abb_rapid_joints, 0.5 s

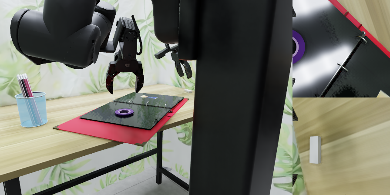R joints -112 -50 145 -114 -51 67 27, 350 -421 88, -11 -37 -92, 96 -27 -1, 75. L joints 21 31 -25 -149 81 73 75, 194 75 94, 43 -18 -88, -39 -92 0, 86. Camera -480 479 269, 78 -58 -24, -60 -80 0
T_ROB_R: MoveAbsJ [-112.4,-50.1,145.2,-114.1,-50.5,67.1,27.0], vmax, fine, tool0;
T_ROB_R: g_MoveTo 75.0;
T_ROB_L: MoveAbsJ [21.4,30.8,-24.8,-149.4,81.2,72.7,74.9], vmax, fine, tool0;
T_ROB_L: g_MoveTo 85.8;

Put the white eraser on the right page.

T_ROB_R: g_MoveTo 75.7;
T_ROB_L: MoveAbsJ [19.1,32.6,-26.1,-149.9,86.4,70.5,79.2], vmax, fine, tool0;
T_ROB_L: g_MoveTo 85.9;
